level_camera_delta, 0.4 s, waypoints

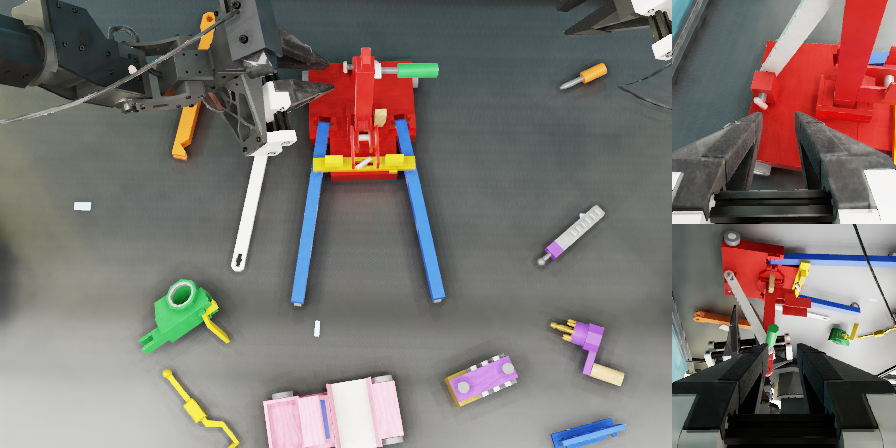R 190 554 332, -52 85 -9, 20 2 -98, 19. L -24 712 359, 82 52 25, 22 12 -97, 21. Camera 780, -1 96 27, 100 1 0

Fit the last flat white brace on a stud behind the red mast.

R502506497498500501501 L490500482472478513499
